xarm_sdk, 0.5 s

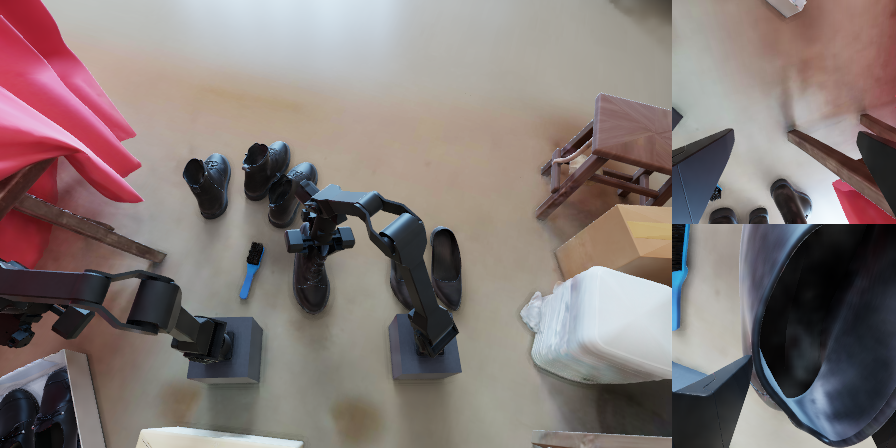R 254 25 112, -20 23 -95, 18 -95 -27, 58. L 68 540 326, 19 17 -97, 50 83 25, 86. Camera -154 -18 1085, 46 -2 -89, -2 -100 1
right.set_servo_cartesian([253.8, 25.4, 112.0, -164.2, 8.7, 13.1])
right.set_gripper_position(576)
left.set_servo_cartesian([67.8, 539.7, 326.3, 165.6, 4.4, 147.8])
left.set_gripper_position(850)

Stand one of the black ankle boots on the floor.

right.set_servo_cartesian([255.3, 27.0, 97.1, -162.1, 10.2, 12.7])
right.set_gripper_position(197)
left.set_servo_cartesian([67.8, 539.5, 326.3, 165.6, 4.4, 147.8])
